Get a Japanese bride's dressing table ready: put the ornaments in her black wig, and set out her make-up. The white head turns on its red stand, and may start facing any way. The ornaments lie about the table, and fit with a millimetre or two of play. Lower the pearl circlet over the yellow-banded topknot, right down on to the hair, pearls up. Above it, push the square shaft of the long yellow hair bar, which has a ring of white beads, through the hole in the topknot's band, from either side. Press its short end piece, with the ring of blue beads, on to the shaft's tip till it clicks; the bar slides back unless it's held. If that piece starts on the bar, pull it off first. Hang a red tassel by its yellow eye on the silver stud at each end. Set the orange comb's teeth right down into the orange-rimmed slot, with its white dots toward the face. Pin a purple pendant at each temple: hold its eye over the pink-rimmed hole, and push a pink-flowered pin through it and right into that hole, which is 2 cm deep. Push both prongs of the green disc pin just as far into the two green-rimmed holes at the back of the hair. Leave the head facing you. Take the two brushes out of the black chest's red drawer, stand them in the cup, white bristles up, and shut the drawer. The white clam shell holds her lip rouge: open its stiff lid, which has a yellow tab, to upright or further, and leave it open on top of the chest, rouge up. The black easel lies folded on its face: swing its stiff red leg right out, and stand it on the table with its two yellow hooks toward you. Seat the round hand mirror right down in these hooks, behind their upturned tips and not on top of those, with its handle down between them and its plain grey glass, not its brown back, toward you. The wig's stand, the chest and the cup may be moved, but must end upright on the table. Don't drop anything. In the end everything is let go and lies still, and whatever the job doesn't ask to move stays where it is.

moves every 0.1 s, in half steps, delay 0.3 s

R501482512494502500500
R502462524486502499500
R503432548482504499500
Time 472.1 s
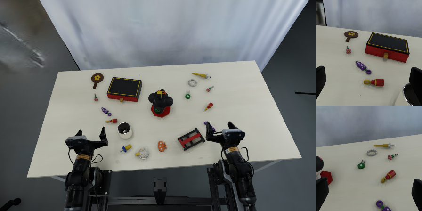C559 R572686341488525596598517508100 L429687334494524597599490509100

R503412570482506497500
R502420582484506497500
R502436586484508497500
R501452580486506495500
R496464584488506495495
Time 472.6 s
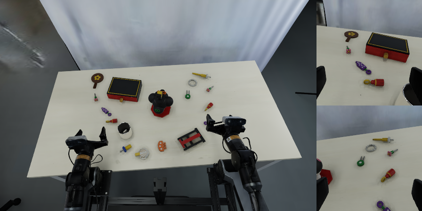C559 R572678349489539591598517504100 L429687334494524597599490509100

R494474586488504495495
R494478588490504495500
R492486590490502493500
R490492590492502493500
R488496587492502495500
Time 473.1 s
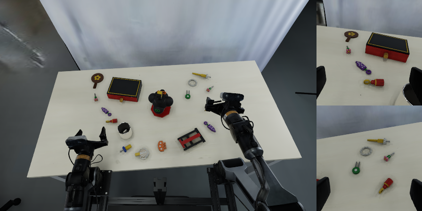C559 R572672365495551586599516497096 L429687334494524597599490509100

R486506587492500495500
R484508589494500496500
R484512585494500496500
R484518583494500496495
R484524583494500496495
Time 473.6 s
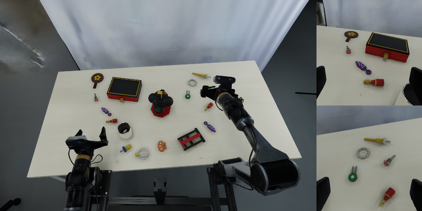C559 R570675383498561579599512493095 L429687334494524597599490509100

R483528579494500496500
R483532577496500496500
R481536575496498496500
R481538573496498498500
R481542571496498498500
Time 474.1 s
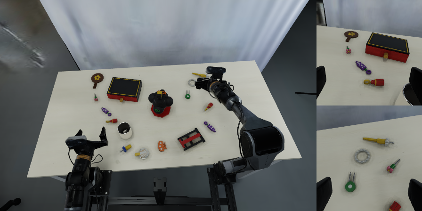C559 R567683399501567574599508491091 L429687334494524597599490509100

R481546569496498496500
R482546565496498496500
R480550561498498496494
R480554559498498496494
R482554557498498498500
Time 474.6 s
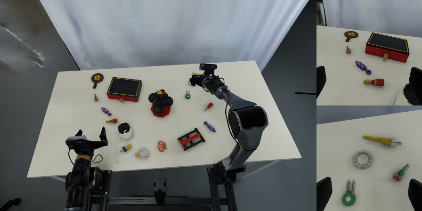C559 R564695412503572569599505490091 L429687334494524597599490509100

R482554553496498498500
R483550547
R485544541498498498500
R488534535
R490518525
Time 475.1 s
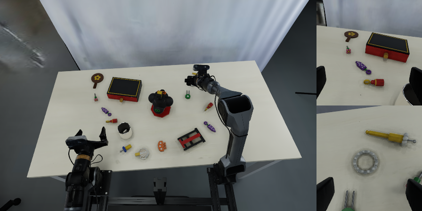C559 R561709422505576565599502490085 L429687334494524597599490509100

R491512521502498498500
R491510521
R491508519
R493508518502498498500
R493506518
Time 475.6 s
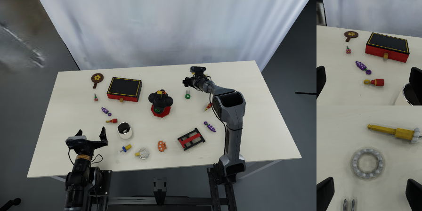C559 R559717426506577563599501490085 L429687334494524597599490509100

R493506518
R493506516502498498500
R493504516
R495498514
R497492510
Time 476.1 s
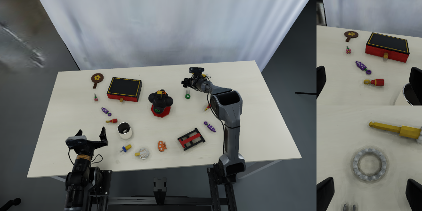C559 R558721427506578563599500490085 L429687334494524597599490509100

R497490510
R497490510
R497488510
R497492508
R498496504
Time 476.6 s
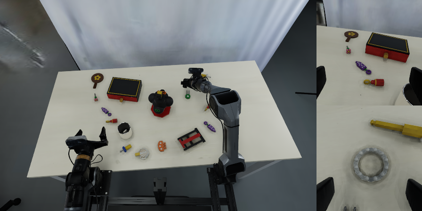C559 R558723428506578562599500490085 L429687334494524597599490509100

hold
hold
hold
R501508510500510500495
R503516520500520500495
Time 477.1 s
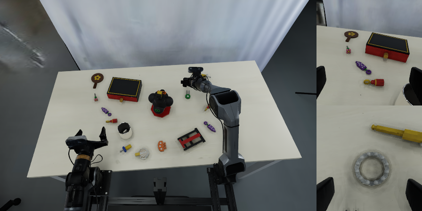C559 R558722429506577564600500491085 L429687334494524597599490509100

R508526529498534500493
R512534533498542500495
R516538529496536500500
R518538527496528498500
R523532520496518498500
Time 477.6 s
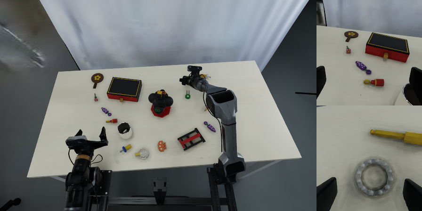C559 R557724434512576564598502480078 L429687334494524597599490509100

R523526516498512500500
R518516505498508500500
R518508501498506500500
R518502499498506500500
R516500497498506500500
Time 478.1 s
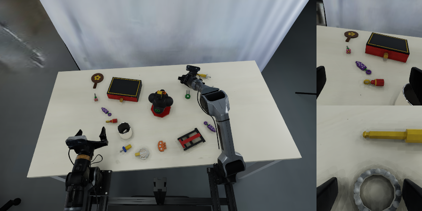C559 R558731440520577561595501468076 L429687334494524597599490509100

R516500497498506500489
R516502495498506500489
R514502497498504500495
R508500499
R504500498
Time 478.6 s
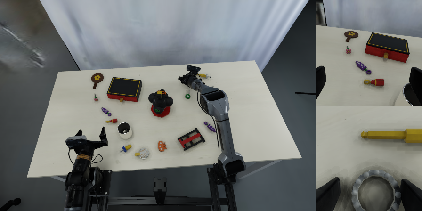C559 R559731440521577561594501466066 L429687334494524597599490509100

hold
R500498500500500498477
R500500500500500498477
R498498500500500500488
R498498500500500500488
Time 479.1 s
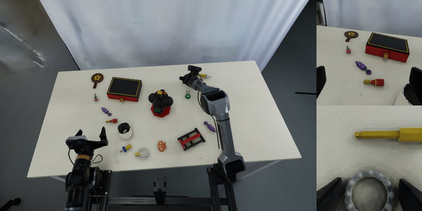C559 R560732439522577560594501465061 L429687334494524597599490509100

R498500500500498498488
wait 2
R498482500
R498464500
R498450498
R496438500
R496454502
R496472502
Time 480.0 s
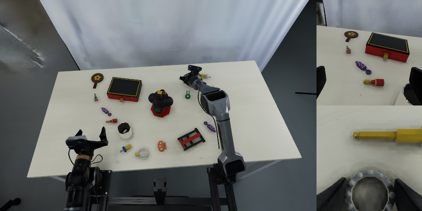C559 R561729439523577559594499465055 L429687334494524597599490509100

R496488502
R498492502
R498492502
R498492502
R498492502
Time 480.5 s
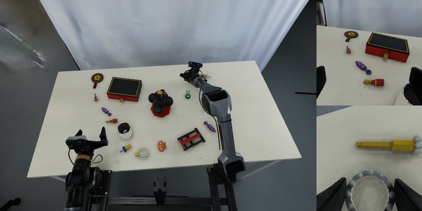C559 R560724439523577559594499465055 L429687334494524597599490509100

R498494502
R498496502
hold
hold
hold
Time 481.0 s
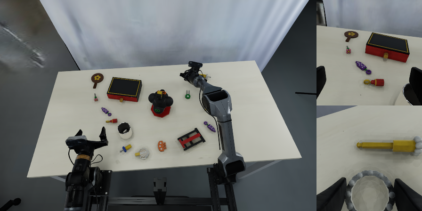C559 R560723439523577560594500465055 L429687334494524597599490509100

R484476495504498502490
R469452490506496502490
R449424481510494503490
R436412470510492503490
R430408461510492505490
R431410455508492505490
R427420447506490504490
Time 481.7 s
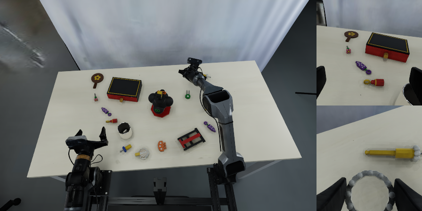C559 R554711438520574565595503468055 L429687334494524597599490509100

R424430441504490502490
R428450439500490502490
R434464441498490502490
R440474444498490502490
R444476444498490500490
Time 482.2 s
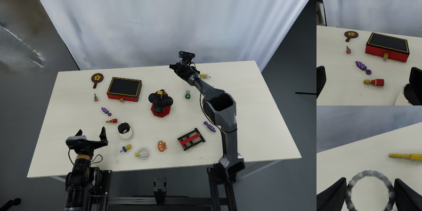C559 R538690429513569571597508476055 L429687334494524597599490509100

R446476442498490500490
R446474442498490500490
R448474438498490502490
R450474436498490502490
R452476437498490502490
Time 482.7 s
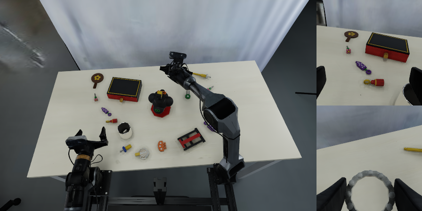C559 R526682419507569572598509483055 L429687334494524597599490509100

R454482433496490500490
R455488429494490498490
R461494431494490498490
R465512431492490495490
R470526438490492493490
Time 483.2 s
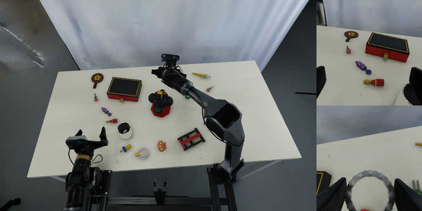C559 R515674407499568573599511491055 L429687334494524597599490509100

R474534444489494491490
R479534452489494491490
R487532461491496491490
R492528469492496493490
R494526474494498494490
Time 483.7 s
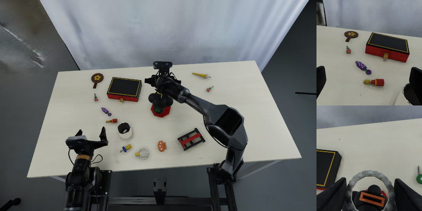C559 R508674394497572570600507498055 L429687334494524597599490509100

R496524478494498494490
R495524480494498494490
R497524482494498496490
R497524482494498496490
R497522484494500496490
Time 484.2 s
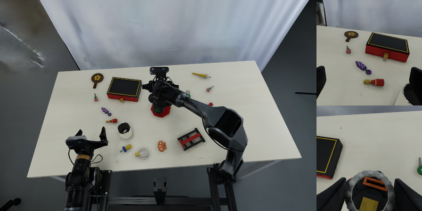C559 R505677388497574567600504500055 L429687334494524597599490509100

R499518488
R501516492
R500514494
R502514496
R502514496
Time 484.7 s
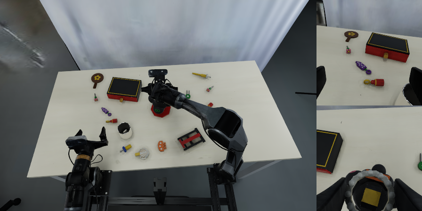C559 R505679386498576565600502501055 L429687334494524597599490509100

R502512496
R500510498
R500506500
R500506500
R500506500
R500504502
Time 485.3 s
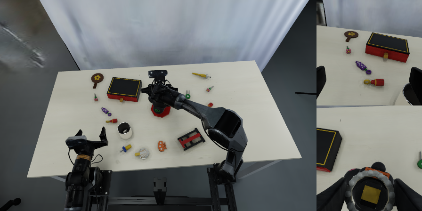C559 R505680385498576565600502501055 L429687334494524597599490509100

hold
hold
hold
hold
hold
R500504502
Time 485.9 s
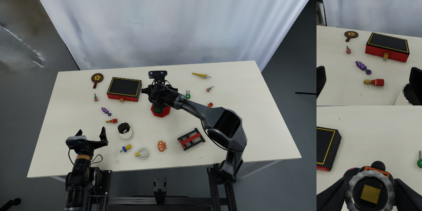C559 R505680385499576564600501501055 L429687334494524597599490509100

R500510502502502500490
R500512502
R500514502
R496516502
R496516502
R494516502
R494512502
R494512502
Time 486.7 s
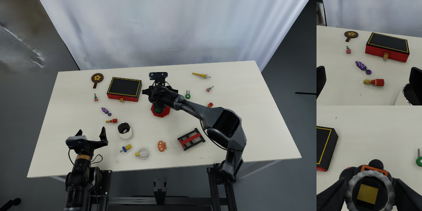C559 R506683385501576564600500499055 L429687334494524597599490509100

R494514502
R494516502
R494518502
R494512502
R494512502
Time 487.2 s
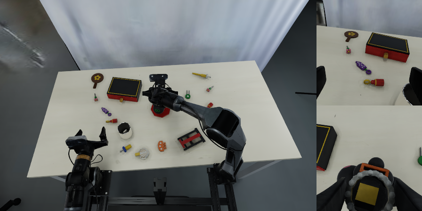C559 R506686385501576565600500499055 L429687334494524597599490509100

R494514502
R494516502
R494518500
R494512500
R494512502
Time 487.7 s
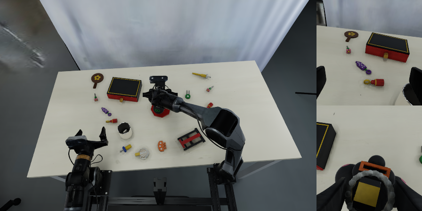C559 R506689385501576565600500499055 L429687334494524597599490509100

R494514502
R494516502
R494518500
R494512500
R494512500
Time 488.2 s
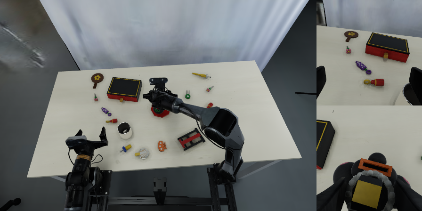C559 R506692385501576565600500499055 L429687334494524597599490509100

R494514502
R494516502
R494510500
R496506500
R496506498
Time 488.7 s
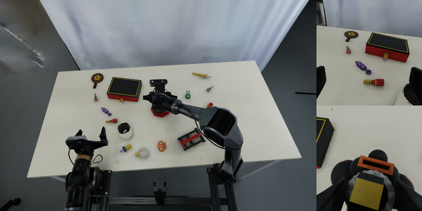C559 R506695385501576565600501499055 L429687334494524597599490509100

R496506498
R496506498
R496506498
R496506498
R498506498
R500506498
R500506498
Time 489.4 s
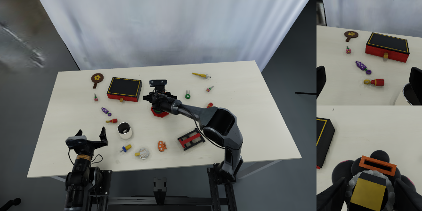C559 R505695386500575566600501499055 L429687334494524597599490509100

R500506498
R502506498
R502504498
R502504498500502500505
R502504500
R502502500500500500514
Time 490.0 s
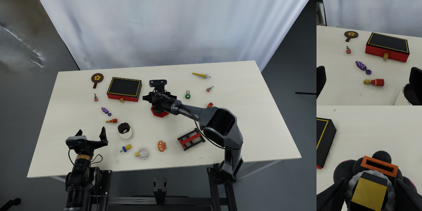C559 R505695386499575566600501500055 L429687334494524597599490509100

hold
R500490494
R497470490502500502496
R497446490506498504500
R499424492510496507500
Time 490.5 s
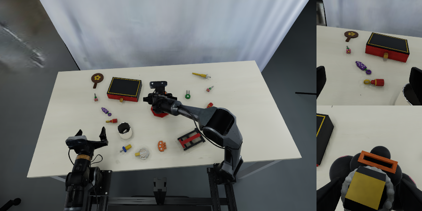C559 R506697385500576565600500500068 L429687334494524597599490509100

R505398516519492511500
R511380541527488516500
R522376562535484516500
R527374574539480517500
R543412573534480506500
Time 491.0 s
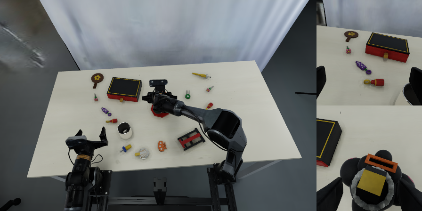C559 R505687385493573568600506504064 L429687334494524597599490509100

R556450568528480496500
R551474552520484493500
R553494544517484489500
R558504538515482489500
R564512538513482487500
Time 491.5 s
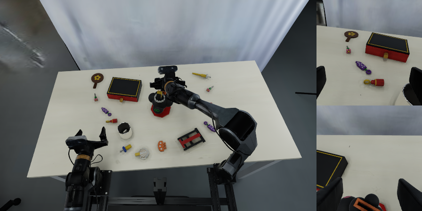C559 R512676397482560578598510516064 L429687334494524597599490509100

R544498527511486491500
R541504523507488490500
R545518521505488490500
R555534522501488488500
R557550522497490488500
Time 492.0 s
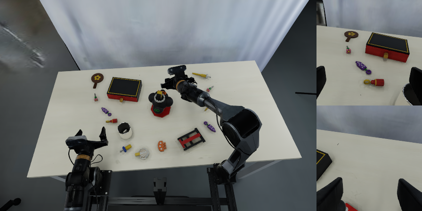C559 R523682404478558578597502526064 L429687334494524597599490509100

R553556520495492490500
R549558517493494491500
R531532514498494494500
R533532510496494494500
R538540509494494496500
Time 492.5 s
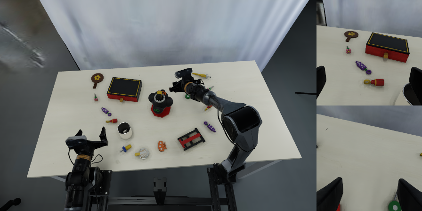C559 R534695406477564573595498532064 L429687334494524597599490509100

R546554507492496493500
R534536506494496496500
R534536502494496496500
R534536500494496498500
R536540500494496498500
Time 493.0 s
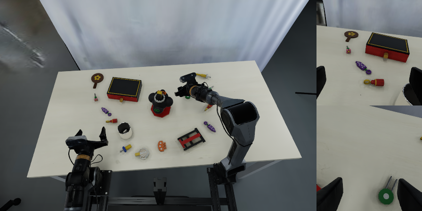C559 R542707406477570567594497534064 L429687334494524597599490509100

R534536500494496498500
R524518504
R520510505500498500500
R518506505500498500500
R518506503500498500500
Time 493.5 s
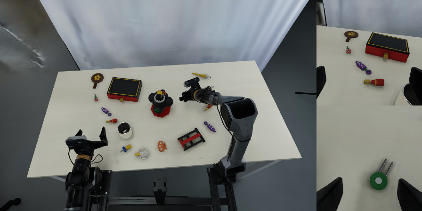C559 R547716404477575562593499537064 L429687334494524597599490509100

R516506503500500500500
R514504503500500500500
R514504505
R514502507500500500500
R514502507
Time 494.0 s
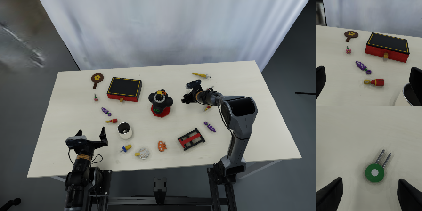C559 R550720403476577559593500538064 L429687334494524597599490509100

R512496507
R507492509
R505488510
R505488510
R505488510
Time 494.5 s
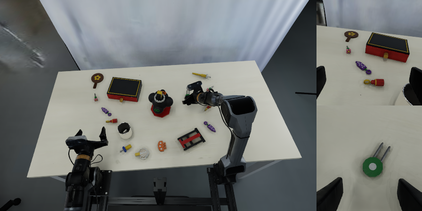C559 R551723402476578558593501538064 L429687334494524597599490509100

R505488510
R505488510
R501490508
R499490508
R500490506
